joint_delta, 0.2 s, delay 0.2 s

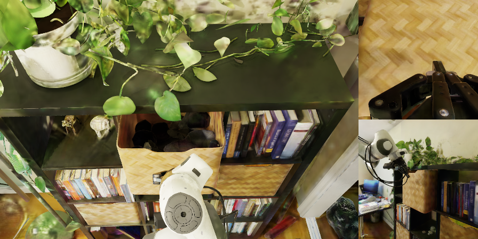R joints 10 -46 3 -158 -13 151 23, 448 87 276, 63 0 -78, 2 100 2, 0. Camera 41 106 1076, 60 -4 -80, -7 -100 0

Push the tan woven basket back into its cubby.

R463593514543481559512500
